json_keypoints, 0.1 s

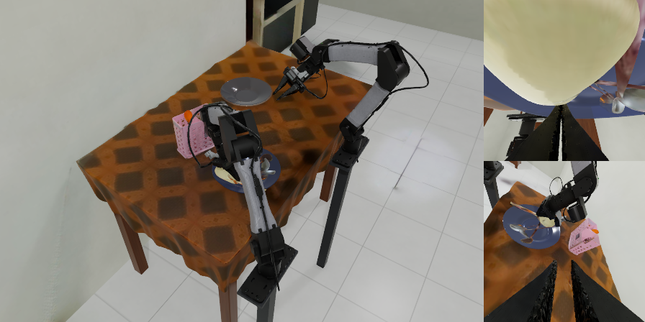R 276 -204 220, 38 80 -46, 85 -10 52, 23. L 263 79 43, -47 8 -88, -22 -98 2, 3. Camera -258 837 983, 40 -61 -68, -84 -55 0
{"right": {"points": [230.1, -300.1, 275.7, 257.4, -201.9, 208.8, 293.7, -206.2, 231.2]}, "left": {"points": [318.8, 68.9, 149.0, 260.1, 67.7, 43.7, 265.2, 90.5, 43.2]}}

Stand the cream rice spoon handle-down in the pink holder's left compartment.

{"right": {"points": [230.2, -300.1, 275.8, 256.9, -201.8, 208.5, 294.4, -206.3, 231.6]}, "left": {"points": [308.0, 77.4, 198.4, 260.3, 70.7, 88.0, 264.8, 90.1, 86.7]}}
